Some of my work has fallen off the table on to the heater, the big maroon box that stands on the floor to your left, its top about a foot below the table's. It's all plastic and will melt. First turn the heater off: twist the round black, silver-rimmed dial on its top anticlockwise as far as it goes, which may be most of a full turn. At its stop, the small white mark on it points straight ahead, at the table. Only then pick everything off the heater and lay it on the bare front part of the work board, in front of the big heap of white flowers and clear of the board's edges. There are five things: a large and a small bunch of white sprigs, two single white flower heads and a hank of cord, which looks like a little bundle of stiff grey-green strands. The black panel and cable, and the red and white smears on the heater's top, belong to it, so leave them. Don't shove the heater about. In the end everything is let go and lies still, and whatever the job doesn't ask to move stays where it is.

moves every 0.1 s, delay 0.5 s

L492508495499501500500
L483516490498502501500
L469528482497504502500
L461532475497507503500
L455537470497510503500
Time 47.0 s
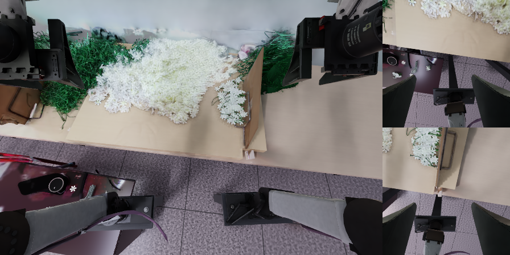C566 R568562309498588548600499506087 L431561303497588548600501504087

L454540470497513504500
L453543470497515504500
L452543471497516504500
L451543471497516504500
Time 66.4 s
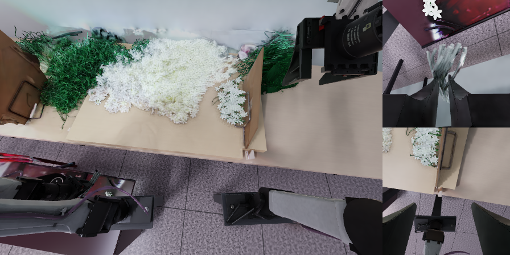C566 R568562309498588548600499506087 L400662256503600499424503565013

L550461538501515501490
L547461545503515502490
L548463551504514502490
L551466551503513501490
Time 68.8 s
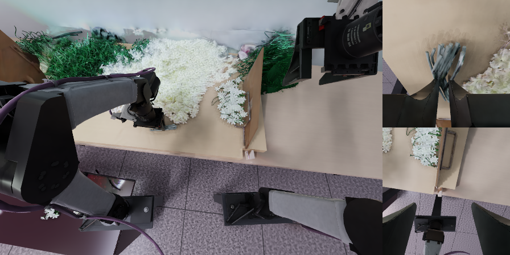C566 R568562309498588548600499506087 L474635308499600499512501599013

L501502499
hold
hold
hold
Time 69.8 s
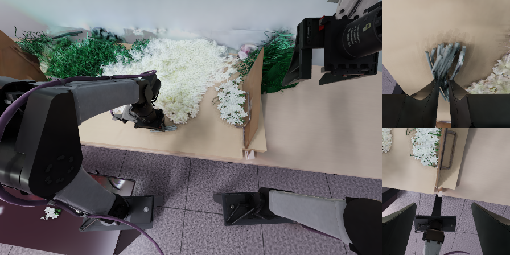C566 R568562309498588548600499506087 L474638308499600497512503599022

L498457504
L496443507506500499500
L483448500508499499500
L471461493509499499500
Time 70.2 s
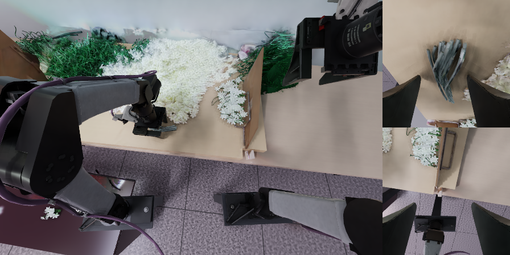C566 R568562309498588548600499506087 L474637307499600495512505599086

L452481476506498500500
L441496461
L436503455502500502500
L436503457503502502500
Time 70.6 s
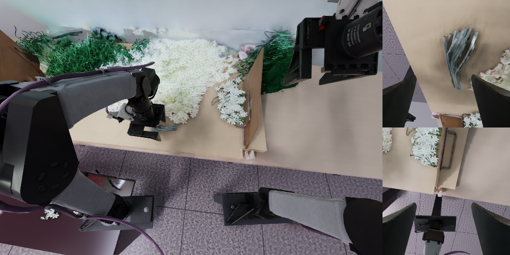C566 R568562309498588548600499506087 L473627304499600493512508599086

L436505458503503502500
L435509458503504503500
L436514458502506503500
L436516457502507504500
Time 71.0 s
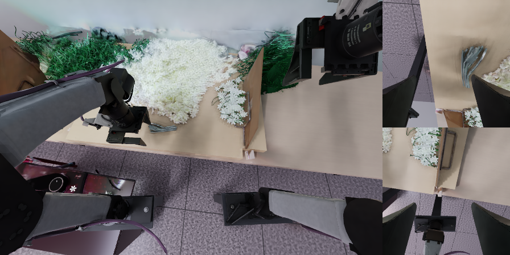C566 R568562309498588548600499506087 L455624293500600494505506600086

L436520457501508504500
L437522457500508504500
L438527457498508503500
L440531455497508502500
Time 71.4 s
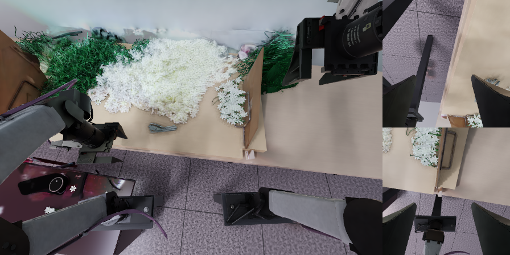C566 R568562309498588548600499506087 L435629280502600496498504600086

L442534456497508502500
L442534459497507502500
L439533463498507502500
L434532465498505504500
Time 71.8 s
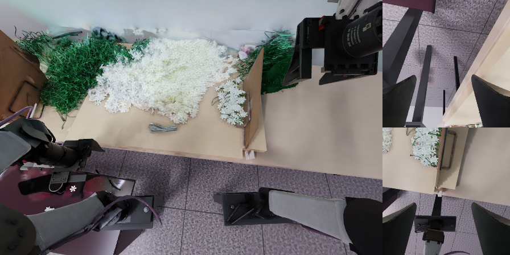C566 R568562309498588548600499506087 L413637269500600501495499600086

L433533466498504504500
L434533465498504503500
L434534465498503503500
L432534464499502504500
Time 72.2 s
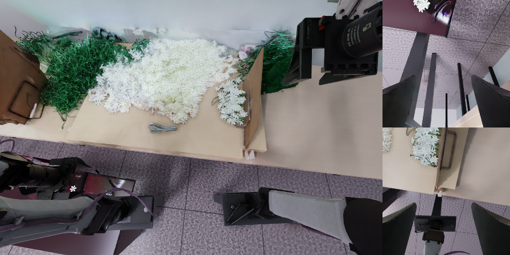C566 R568562309498588548600499506087 L395651256501600500495500600086

L433535464499501504500
L433535464499501504500
L434536465499501504500
L436535465499500503500
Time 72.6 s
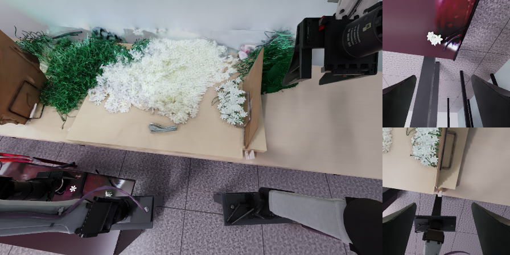C566 R568562309498588548600499506087 L375664247501600500495500600086

L441533466
L444531468
L454524473499500502500
L462518477499500503500
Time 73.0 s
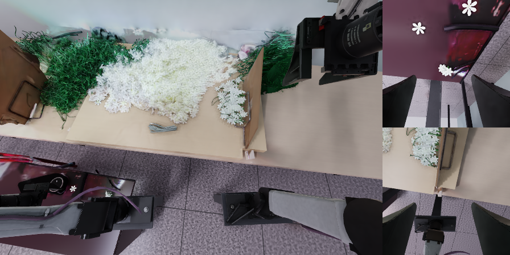C566 R568562309498588548600499506087 L353678236497600500493499600086

L473511482
L478508485
L486503488
L492501490
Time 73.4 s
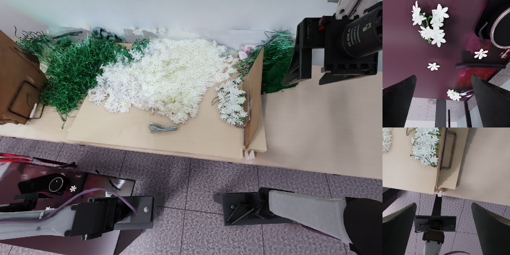C566 R568562309498588548600499506087 L336691228497600500492499600086

L495498492
L496498492
L496498492
L496498492
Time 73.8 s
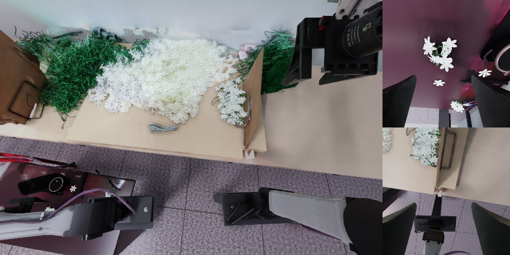C566 R568562309498588548600499506087 L329695225496600500492500600086

L497499493
L498500495
hold
hold
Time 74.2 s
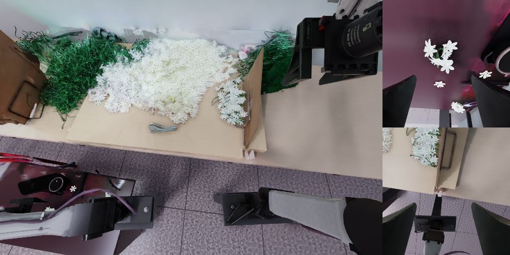C566 R568562309498588548600499506087 L329695225496600500492500600086

hold
hold
hold
hold
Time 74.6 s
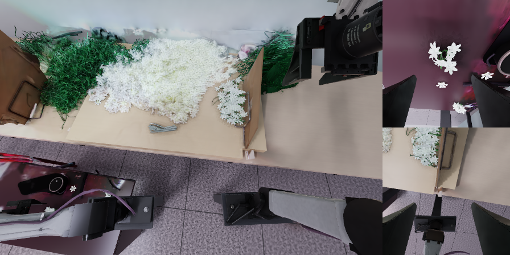C566 R568562309498588548600499506087 L328694223495600500492500600086

hold
L502510499500499499500
L504520498500499498500
L506529497500499497500
L508532497500498496500
L505526497
L500518498
L497510498
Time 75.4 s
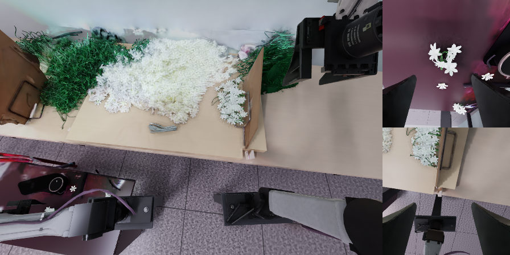C566 R568562309498588548600499506087 L328696223495600500492500600086

L496507498
L497504498
L500502498
hold
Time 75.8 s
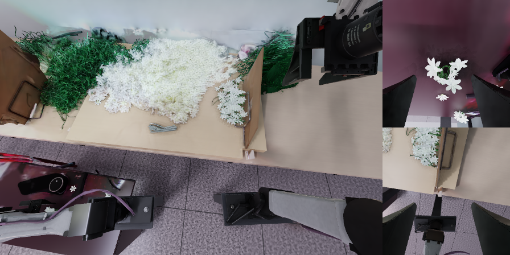C566 R568562309498588548600499506087 L331707222499600500491500600086

hold
hold
hold
L501500499500499500460
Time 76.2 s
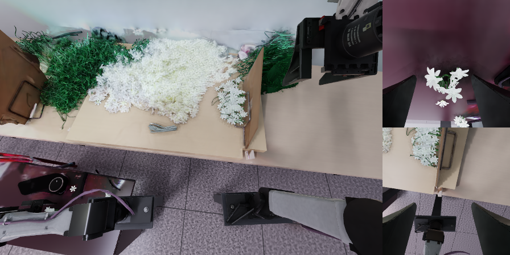C566 R568562309498588548600499506087 L329709222498600500491500600086

L501500499500500500460
L502500500500500499460
L501500500500500499460
L500500500500500500461
L498500500500500501469
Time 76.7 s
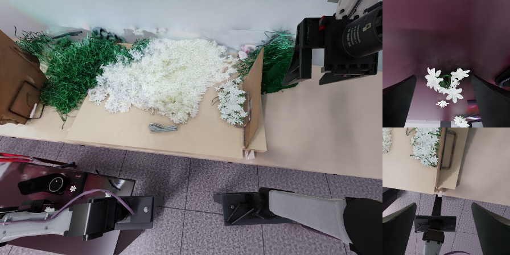C566 R568562309498588548600499506087 L329709222498600500491500600069

L499500500500500500470
L499500500500500500470
hold
hold
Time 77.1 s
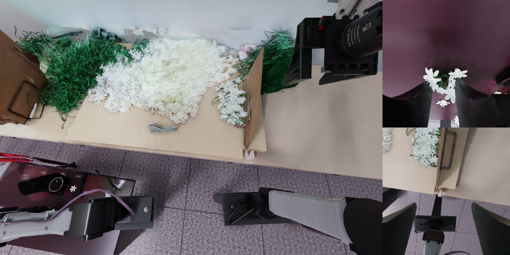C566 R568562309498588548600499506087 L330709222499600500491500600031

hold
hold
hold
hold
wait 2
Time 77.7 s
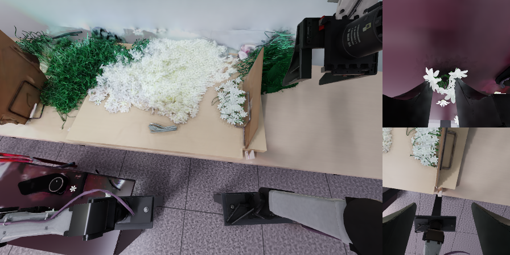C566 R568562309498588548600499506087 L329708222499600500491500600031

L500488501
L500477501
L502454502
L499432503
L500416512499501506490
L503410521499501509490
L518420532499502508490
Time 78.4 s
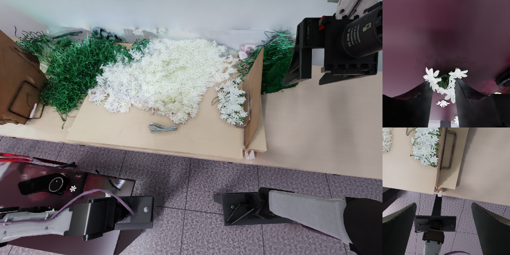C566 R568562309498588548600499506087 L331709222500600500491500600031

L532434543500503505490
L542445549500504503490
L545448548500503503490
L543446545500502504490
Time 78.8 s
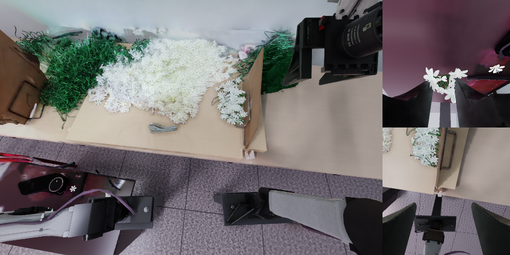C566 R568562309498588548600499506087 L338691223504600500490500600031

L541444544500501505490
L541445544501501506490
L543447545501501506490
L547450545501501505490
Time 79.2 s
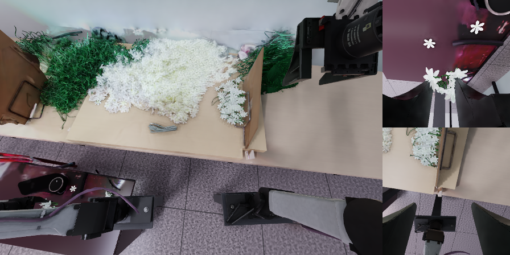C566 R568562309498588548600499506087 L353675237504600500495501600031

L549451545501500504490
L551454544501500503490
L551456544501499503490
L553458544501499503490
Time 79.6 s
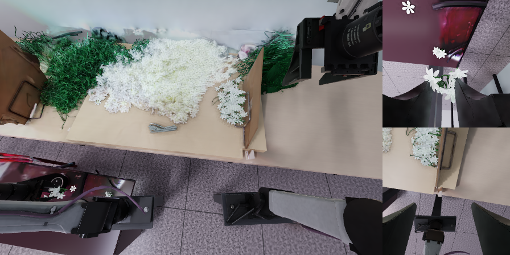C566 R568562309498588548600499506087 L368659251502600499499501600031

L555461544501498504490
L556464545502498504490
L557467544502498503490
L558472544502497502490
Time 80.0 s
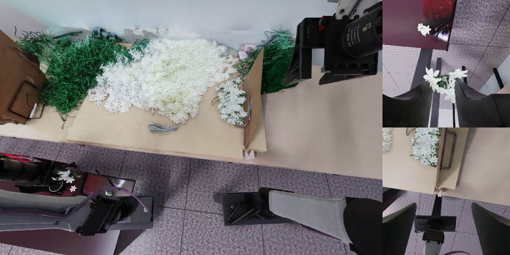C566 R568562309498588548600499506087 L385644265501600498504502600031

L557474546502497503490
L555476551504496504490
L554477553505496504490
L555480552504496503490
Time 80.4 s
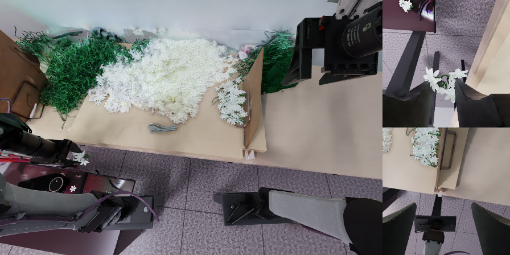C566 R568562309498588548600499506087 L404633280501600497509503600031

L556484551503496502490
L548500541502495502490
L539511531501495501490
L523521517500495501490
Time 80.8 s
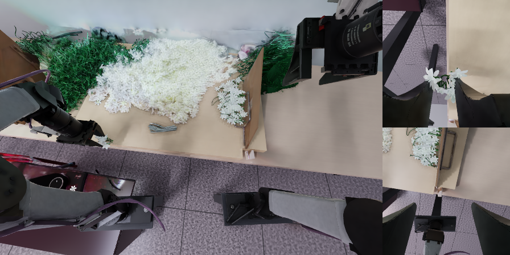C566 R568562309498588548600499506087 L424627295500600496513504599031

L512526512502497501490
L506523505
L505522495
L505518492
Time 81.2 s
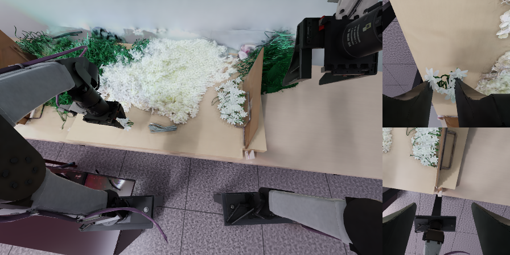C566 R568562309498588548600499506087 L441625309499600496513504599031

L504515493
L504510493
L504507493
L504504493
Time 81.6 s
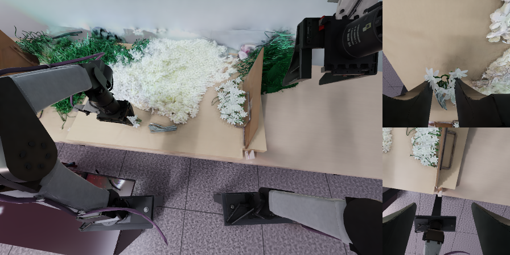C566 R568562309498588548600499506087 L442633314498600499510501600031

L504504494
L504504494
L504502496
L502500498
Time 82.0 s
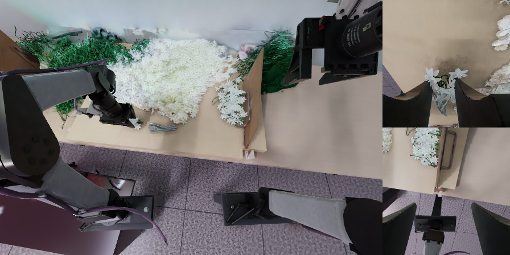C566 R568562309498588548600499506087 L442635313498600499510502600031

hold
hold
L500498501
L500497501
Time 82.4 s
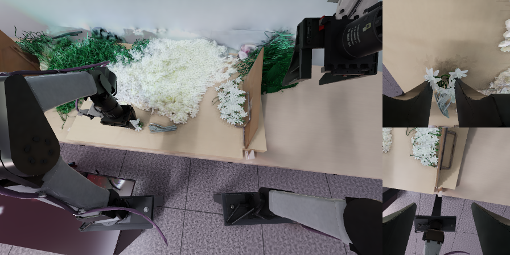C566 R568562309498588548600499506087 L443637312498600497510503599031

L500497501
L500497501
L501498501
L500498501
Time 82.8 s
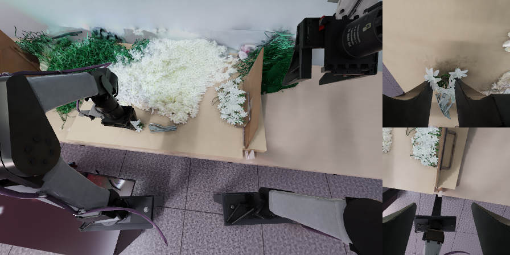C566 R568562309498588548600499506087 L444637311498600497511503599031

L500498501
L500498501
L500498501
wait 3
L500499500500499500540
L500499500500499500540
L500498500500500500534
L500498500
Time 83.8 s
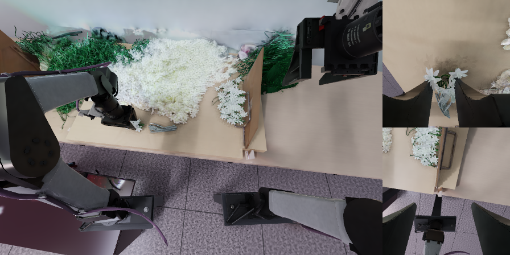C566 R568562309498588548600499506087 L444637312498600498511503599031

L500486500
L500473500
L498455502
L496443507504501501500
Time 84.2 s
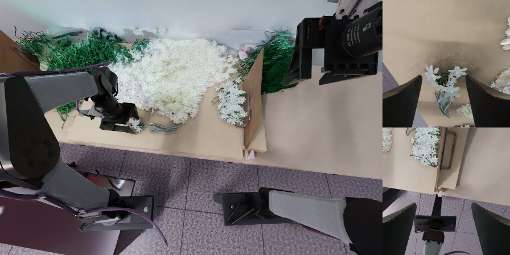C566 R568562309498588548600499506087 L444636312497600498510502599070

L489453494504503500500
L481469481504505500500
L472490458501508500500
L466505440498510499500
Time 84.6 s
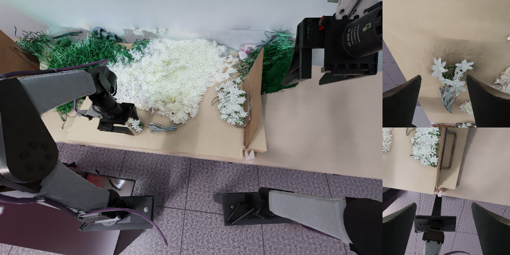C566 R568562309498588548600499506087 L444630309498600494510506599071

L463521433497513499500
L462529437498516499500
L464541440497518498500
L466548443497519497500
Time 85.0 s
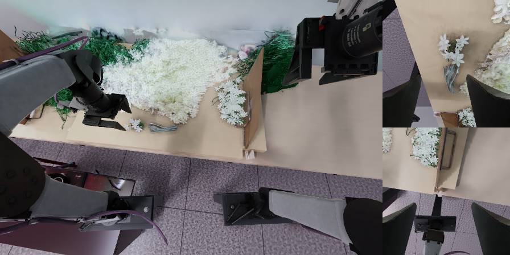C566 R568562309498588548600499506087 L440617304497600500512500599071

L469554447497519497500
L472557450497519496500
L476562453496519495500
L479566453495519494500
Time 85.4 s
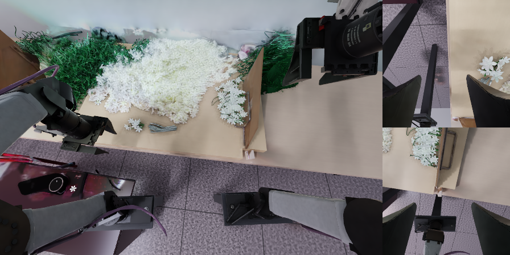C566 R568562309498588548600499506087 L426626284497600500518500598071

L482567454496519493500
L483567456496518492500
L485568457497518492500
L485569459498518492500
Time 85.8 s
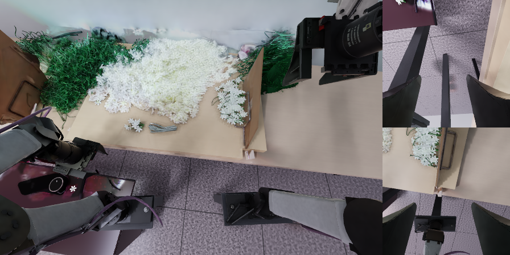C566 R568562309498588548600499506087 L413644270494600502528500596071

L486565462499517493500
L482561467500516494500
L483550476501514496500
L488541481501512496500
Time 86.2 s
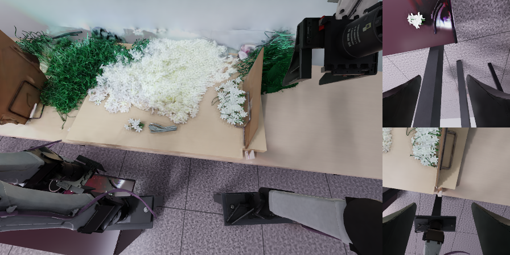C566 R568562309498588548600499506087 L403667257495600500539502592071

L494530487501510496500
L497525489502508496500
L501517493502505497500
L504512496502503497500
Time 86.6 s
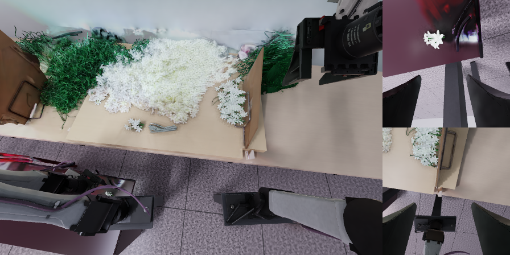C566 R568562309498588548600499506087 L396686245499600498548503587071

L506509499502502497500
L506509499502502497500
L506509500502501496500
L507509499502501496500
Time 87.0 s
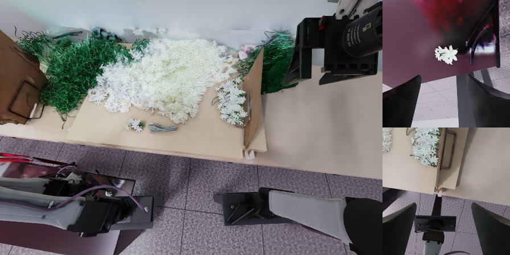C566 R568562309498588548600499506087 L393693242499600498555502584071

L507507500502500497500
L505504500
L502502501
hold
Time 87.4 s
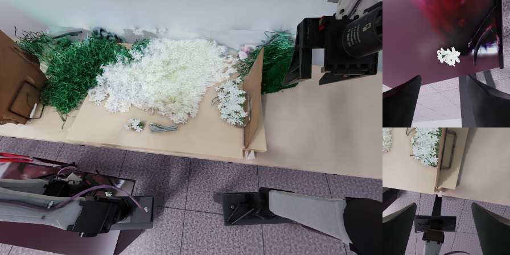C566 R568562309498588548600499506087 L392694242499600498556502583071

hold
hold
hold
hold
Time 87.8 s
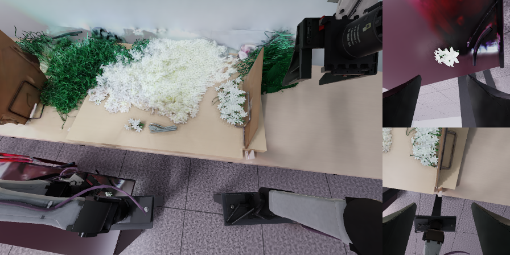C566 R568562309498588548600499506087 L394695241502600499556500583071

L505509499
L509519499
L511528498
L509531499
L502526500
L500520501
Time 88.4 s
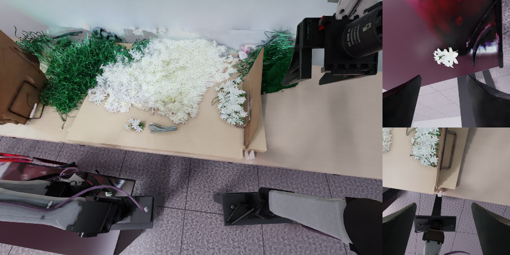C566 R568562309498588548600499506087 L394696242501600500556500583071

L499513501
L500510500
L500506500
L500502500
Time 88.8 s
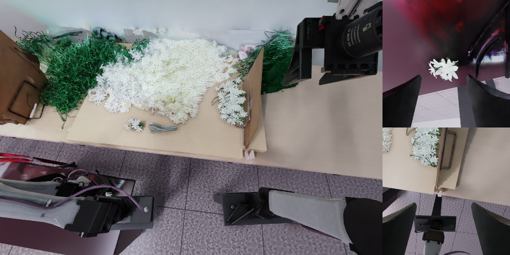C566 R568562309498588548600499506087 L397706241502600500556499583071

hold
hold
L500501501500500500460
L500501500500500500460
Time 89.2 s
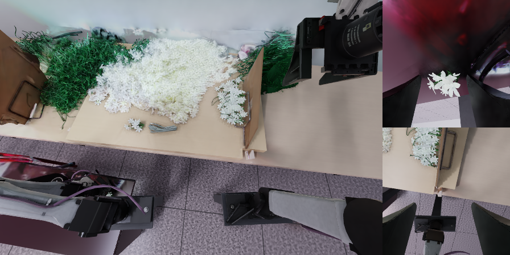C566 R568562309498588548600499506087 L397710241502600500556499583071

L501501501500500500460
L503500501500500499468
L503500502501500499475
L503500502501500499479
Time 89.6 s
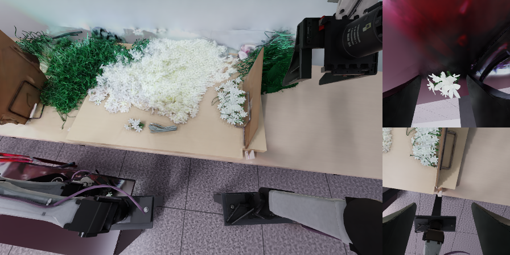C566 R568562309498588548600499506087 L396710241502600499556499583054

L502500502501500499479
L502500502501500500479
L502500502
hold
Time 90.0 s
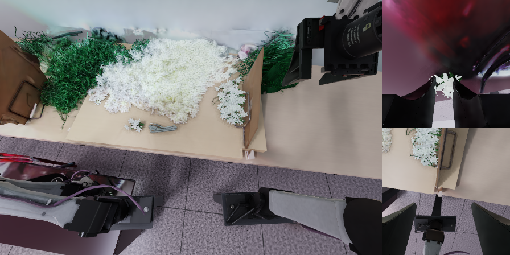C566 R568562309498588548600499506087 L396710241501600499556500583021

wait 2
L500489501501500500504
L500477501
L500454503
L491435503499500503500
L486425511498498506500
L491424519498497507500
L502427528497496505500
L508430533497493505500
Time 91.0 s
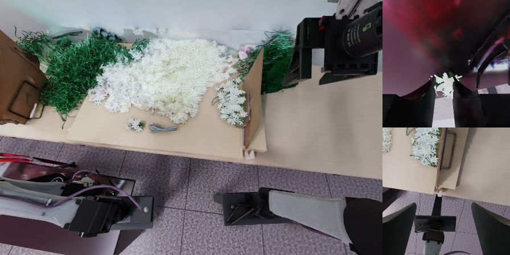C566 R568562309498588548600499506087 L400706241506600501556496583021

L510433536498491505500
L509434538498489507500
L509434539498488507500
L509435541499488507500
